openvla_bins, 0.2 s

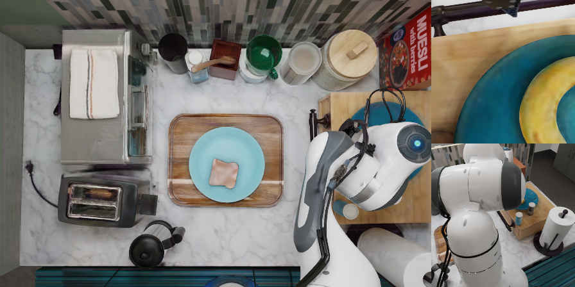R 349 15 907, 2 5 100, 9 -99 5, 56. Camera 1088, -1 -5 -100

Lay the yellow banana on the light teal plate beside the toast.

157 131 103 128 128 142 163
